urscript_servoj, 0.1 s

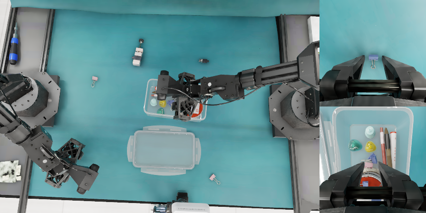R joints -1 13 30 -4 23 8, 11 -34 47, 3 41 -91, 100 -8 -1, 27. L joints -51 4 46 0 41 -26, -211 298 13, 1 1 -100, -90 44 -1, 35. Camera -237 -1 969, 24 1 -97, 4 -100 0
servoj([-0.0232, 0.2208, 0.5154, -0.0759, 0.4057, 0.1359]) # right
rq_move(147) # right
servoj([-0.8983, 0.0690, 0.7994, 0.0025, 0.7169, -0.4457]) # left
rq_move(114) # left

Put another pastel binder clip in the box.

servoj([-0.0237, 0.2155, 0.5093, -0.0744, 0.4177, 0.1347]) # right
rq_move(128) # left
